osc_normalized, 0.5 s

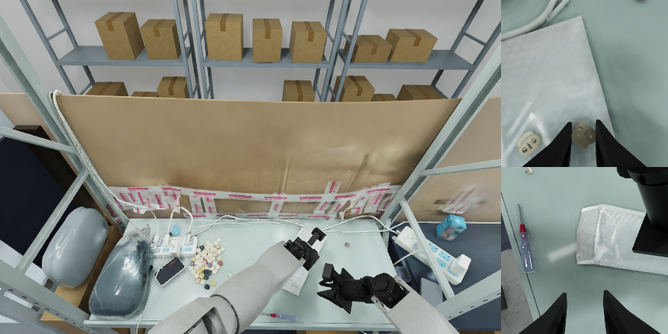R 442 -173 112, 27 61 -75, 91 -41 0, 30. L 599 -174 36, 39 -49 -78, -77 -64 2, 19. Base. Camera 161 62 944, 71 -1 -71, 0 -100 1

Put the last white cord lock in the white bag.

[0.000, 0.000, 0.000, 0.000, 0.000, 0.000, 0.33, 0.028, 0.033, -0.036, 0.016, -0.012, 0.020, 0.66, 0.000, 0.000, 0.000]
